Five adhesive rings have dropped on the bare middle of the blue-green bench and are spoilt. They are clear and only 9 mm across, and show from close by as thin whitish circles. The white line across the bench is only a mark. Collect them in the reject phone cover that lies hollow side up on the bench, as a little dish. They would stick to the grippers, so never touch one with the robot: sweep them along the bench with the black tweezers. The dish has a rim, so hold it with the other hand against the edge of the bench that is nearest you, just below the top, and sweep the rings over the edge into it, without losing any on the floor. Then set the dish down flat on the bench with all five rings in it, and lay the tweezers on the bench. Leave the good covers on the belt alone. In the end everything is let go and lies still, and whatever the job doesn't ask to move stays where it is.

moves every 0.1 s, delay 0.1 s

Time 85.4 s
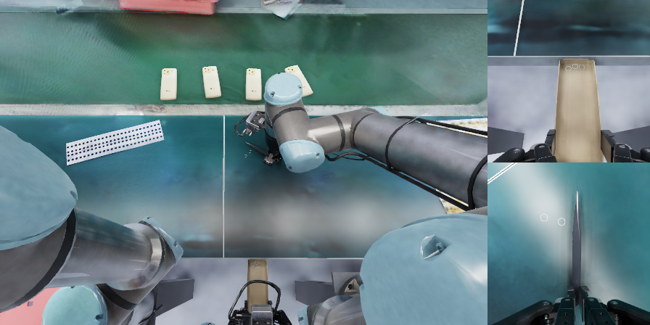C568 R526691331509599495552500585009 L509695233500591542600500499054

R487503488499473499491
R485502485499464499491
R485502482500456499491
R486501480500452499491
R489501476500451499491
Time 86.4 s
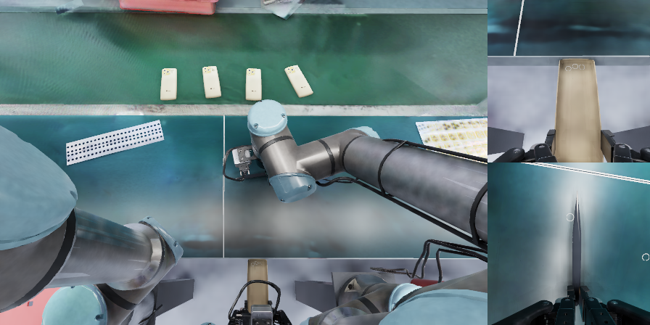C568 R521691319512599503476500597009 L509695233500591542600500499054

R512501448500482499491
R515501444500488499491
R519501439500496499491
R521502434500502499491
R523502428500510499491
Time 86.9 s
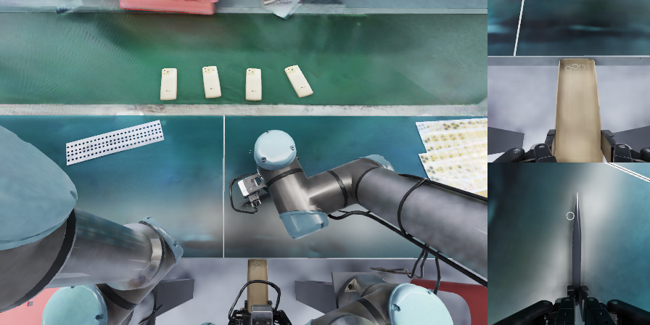C568 R525691303512599505462500593009 L509695233500591542600500499054

R523502423500516499491
R521502422500522499491
R518502422500525499491
R514502435500522499491
R510502448500519499491
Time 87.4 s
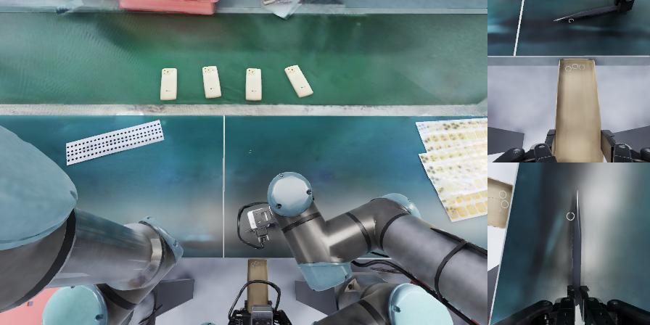C568 R531691280514599503481500598009 L509695233500591542600500499054

R506502465500512499491
R504502478500508499491
R502502488500504499491
R501501493
R501501496
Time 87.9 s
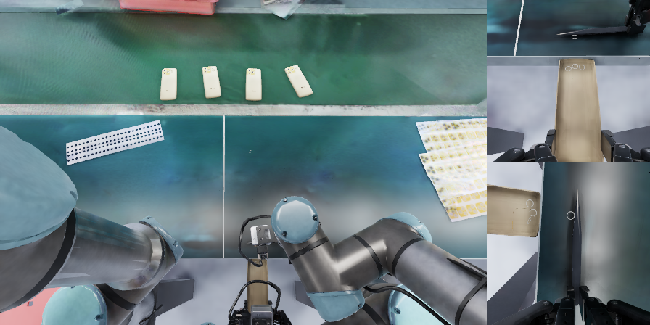C568 R532692272514599501492500600009 L509695233500591542600500499054

R501501497
R501501498
hold
hold
hold
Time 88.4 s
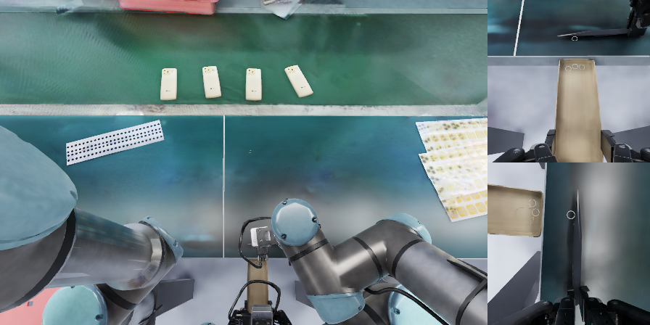C568 R532692271515599501492500600009 L509695233500591542600500499054

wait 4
R499500495
R500500489
R500500474
R500500460
R500499458
R500498460
R500491475
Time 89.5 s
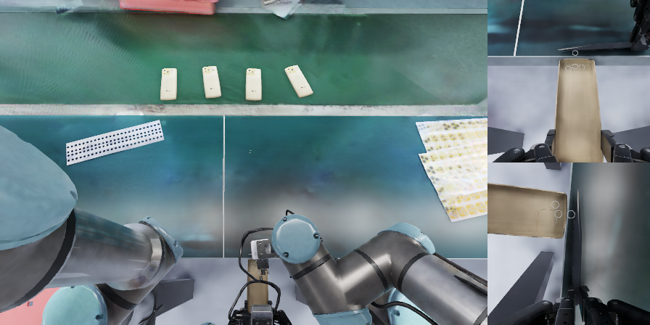C568 R532692262515599501492500600009 L509695233500591542600500499054

R500483489
R499481509
R498481525
R497486549
R497491567500501500491
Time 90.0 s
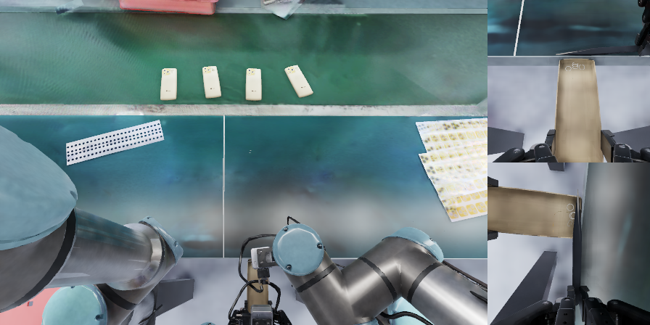C568 R532687263515599501492500600009 L509695233500591542600500499054

R496495586
R496498599500502499491
R496500608
R496501613
R496502615501502500491
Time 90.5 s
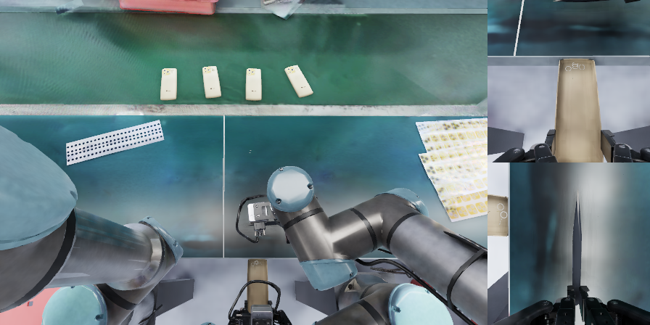C568 R531686290516599501493501600009 L509695233500591542600500499054

R496502616
R496502616
R496502616500502500491
R496501609
R496501603
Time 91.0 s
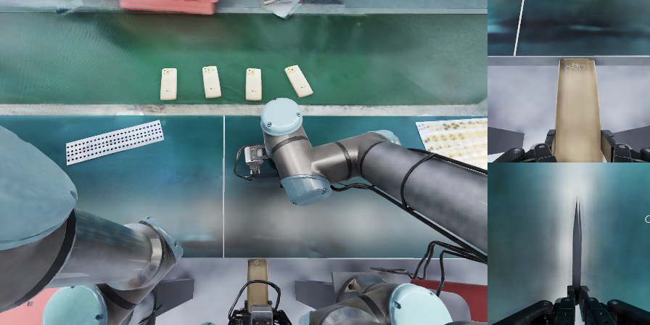C568 R529686325515599501495500600009 L509695233500591542600500499054

R497504584
R498506568500502500491
R499512547
R499517530
R499515509500499500491
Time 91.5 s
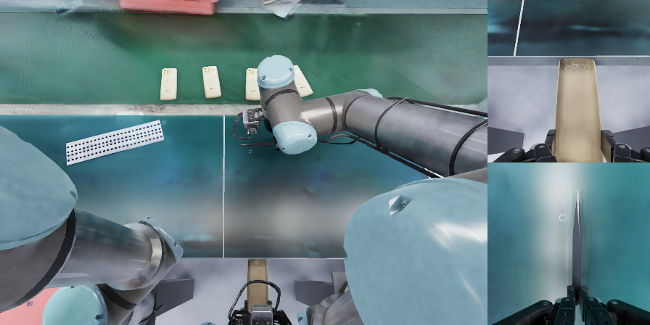C568 R528688346516599500496500600009 L509695233500591542600500499054

R499511493
R499507474500496500491
R499504460500494499491
R498501451501493499491
R499500445501492499491
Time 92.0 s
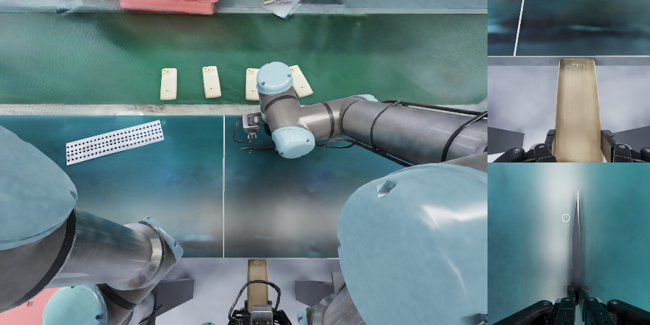C568 R528692341516599501493501600009 L509695233500591542600500499054

R500500442501492499491
R501500441500493500491
R502500440500494500491
R503499439500495500491
R504499438500496500491
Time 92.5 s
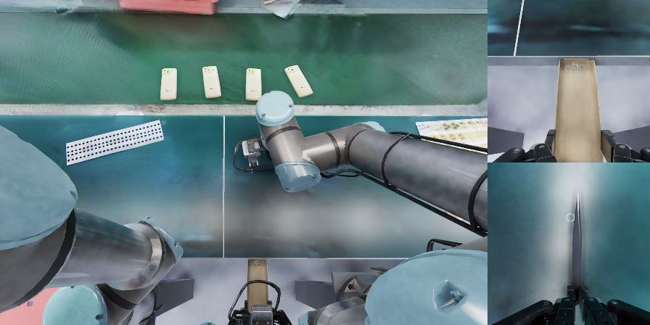C568 R529692323516599502486500599009 L509695233500591542600500499054

R505500437501497499491
R505500435
R506500435
R506500434500501499491
R506500433500502500491
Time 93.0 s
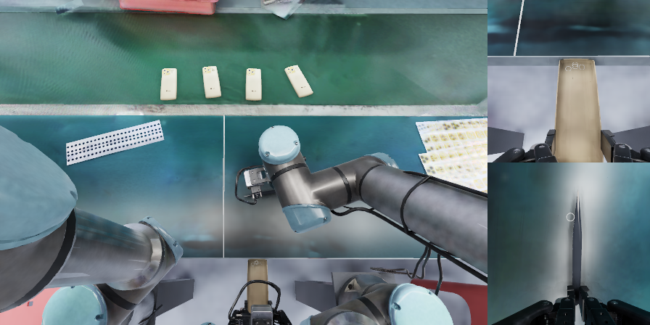C568 R530692304517598503483500599009 L509695233500591542600500499054

R506501432500504500491
R506501430500505500491
R505501431500506499491
R504501431500507499491
R503501442500506499491
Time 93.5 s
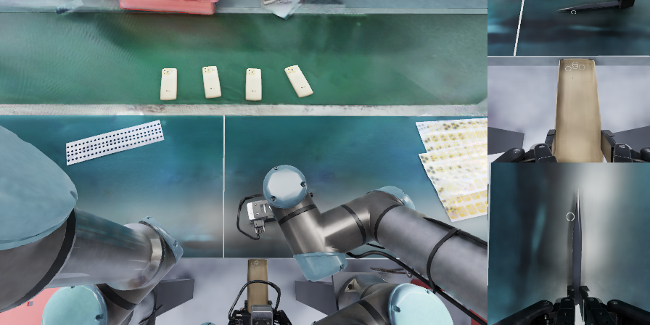C568 R532692283518598502488500599009 L509695233500591542600500499054

R503501453500505499491
R502500469500503499491
R501500481
R501500490
R500500495
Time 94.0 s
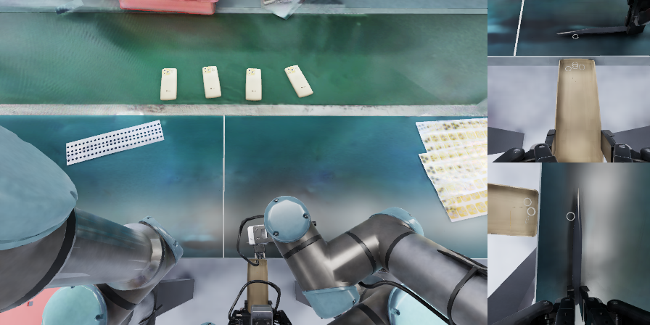C568 R532692272519598501492500600009 L509695233500591542600500499054

R500500497
hold
hold
hold
hold
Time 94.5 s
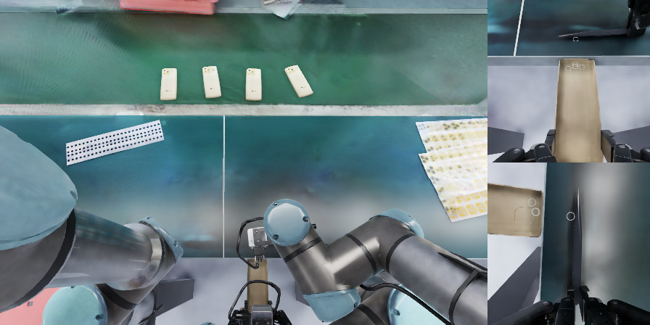C568 R532692271519598501492500600009 L509695233500591542600500499053

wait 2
L498500500
L497500498
L491500498
L486500498
R500500496 L486500500
R500500491 L488500501
R500500478 L492500502
R500500466 L495500501
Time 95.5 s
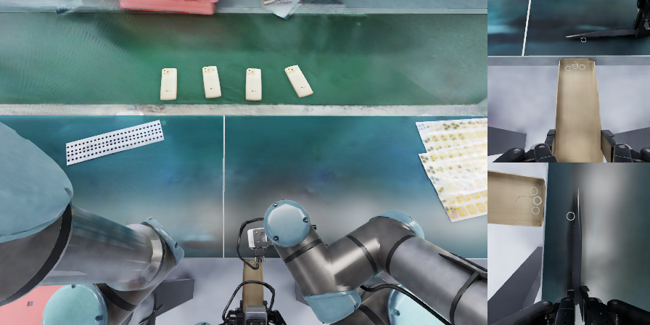C568 R532692270519598501492500600009 L506695233500591542600500499053

R500500461 L497500501
R500500459 L498500501
R500496469
R500491480
R500485495
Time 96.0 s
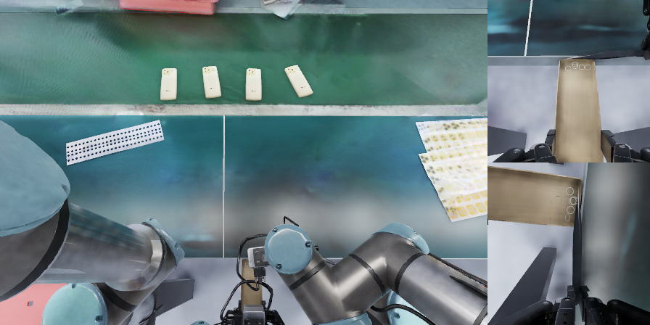C568 R532691260519598501492500600009 L505695233500591542600500499053

R500480507
R500482522
R500485533
R500491534
R500495531
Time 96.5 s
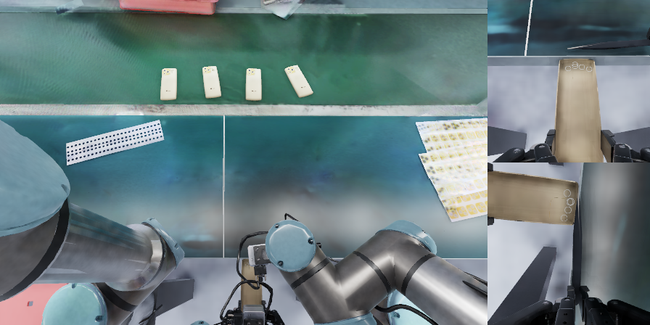C568 R532687264519598501492500600009 L505695233500591542600500499053

R500497523
R500498515
R500499508
R500499504
R500499502
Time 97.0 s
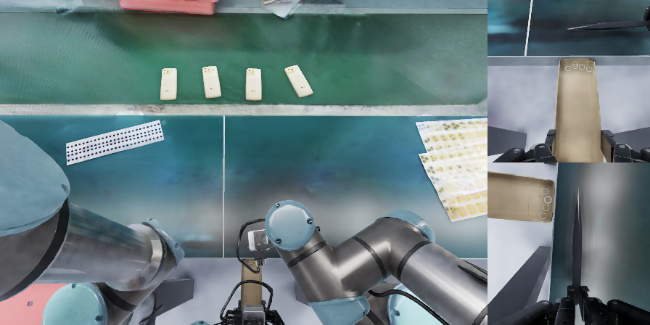C568 R532686270519598501492500600009 L505695233500591542600500499053

hold
hold
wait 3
R504501503 L499498498
R509501507500501500491 L499496494
R522501518500503500491 L499487494
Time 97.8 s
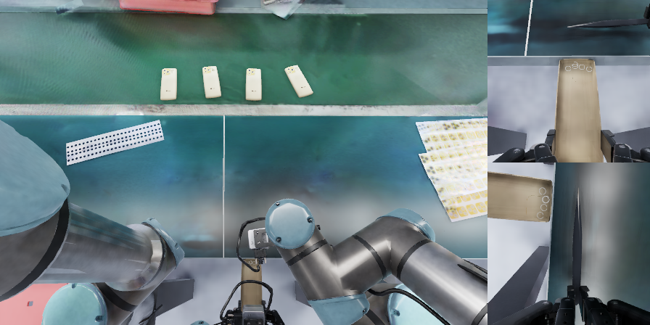C568 R533686270519598501492500600009 L505695233500591542600500499053

R534502527500504500491 L500478494
R548503537500505500491 L501473499
R557503544500506500491 L500471505
R554505541500506500491 L500477521
R549507536500505500491 L500484535
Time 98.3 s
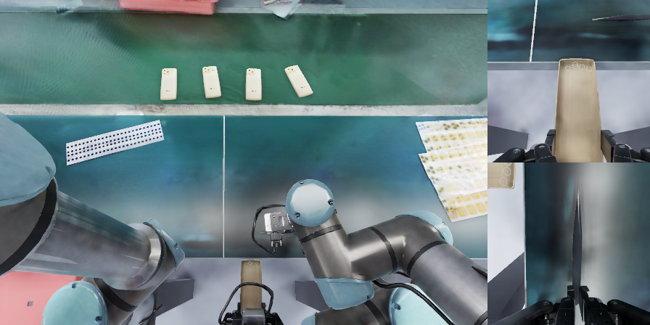C568 R545686280519598500497500600009 L505688233500590543600500500053

R535512525500504499491 L500491553
R523517515 L500496568
R513517508 L500498577
R507515503 L499499583
R503511501 L499500584
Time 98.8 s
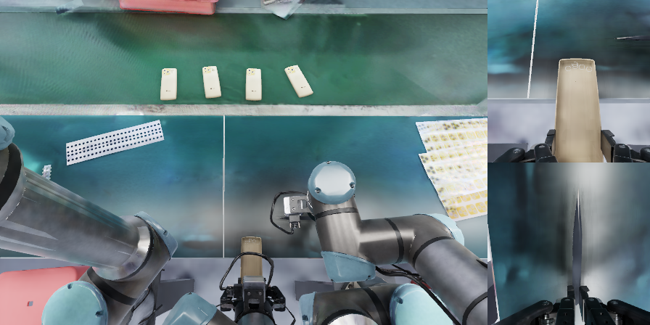C568 R553690287519598500500500600009 L505686251500591542600500500053

R501507500 L499500583
R501504500 L499502571
R500502499 L498505559
L498511540
L499516525
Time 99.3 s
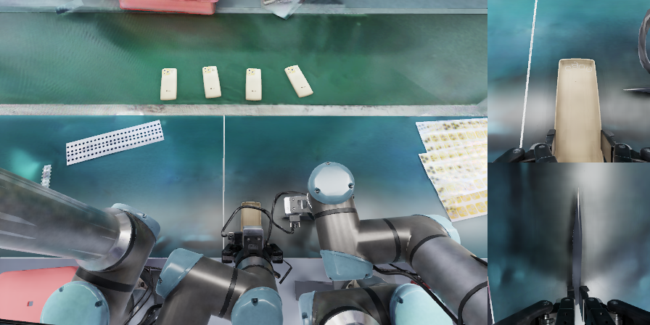C568 R553691287520598500500500600009 L505687273500591542600500500053

L499516514
L500515507
L500510503
L500506501
L500503500
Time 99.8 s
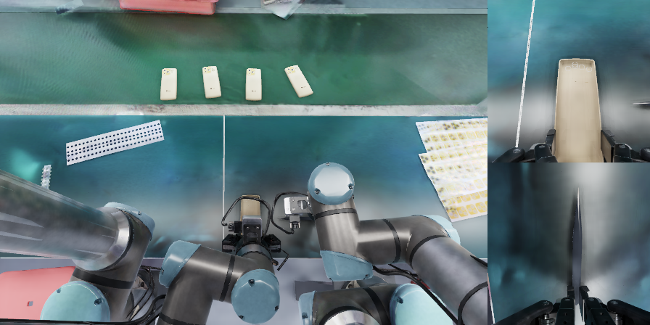C568 R553692287520598500500500600009 L505691276500591542600500500053

hold
hold
hold
R500500500500500500517 L500501500500500500518
R500500500500500500517 L500501500500500500518
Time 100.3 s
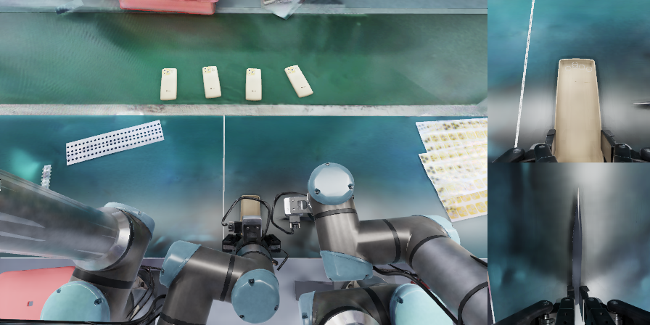C568 R553692287520598500500500600009 L505691276500591542600500500053

R500500500500500500517 L500501500500500500518
R500500500500500500517 L499501500500500500518
R500496500500500500511 L499496500500500500518
R500491500 L500490500
R502478501 L499476499
